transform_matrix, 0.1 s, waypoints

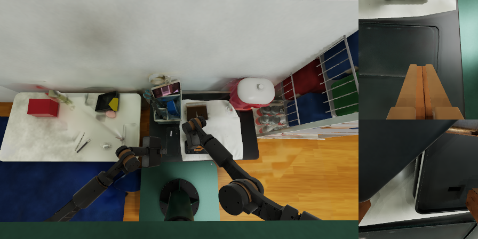R 367 -54 26, -22 16 -96, -97 -15 20, 63. L 302 82 97, 0 -50 -87, -100 0 0, 0. Base. Head 0 78. Camera 305 -1 920, 21 0 -98, 0 -100 0
right matrix: 0.110 -0.969 -0.221 0.367 -0.976 -0.147 0.161 -0.054 -0.189 0.198 -0.962 0.026; gripper: 0.063
left matrix: 0.000 -1.000 0.001 0.302 -0.868 -0.001 -0.497 0.082 0.497 -0.001 -0.868 0.097; gripper: 0.000
base: 0.000 0.000 0.000
head: -0.001 1.360

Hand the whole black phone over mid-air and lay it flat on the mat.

right matrix: 0.100 -0.969 -0.224 0.375 -0.977 -0.138 0.162 -0.076 -0.188 0.203 -0.961 0.026
left matrix: -0.009 -1.000 -0.003 0.302 -0.871 0.009 -0.491 0.083 0.491 -0.002 -0.871 0.097
head: 0.000 1.355
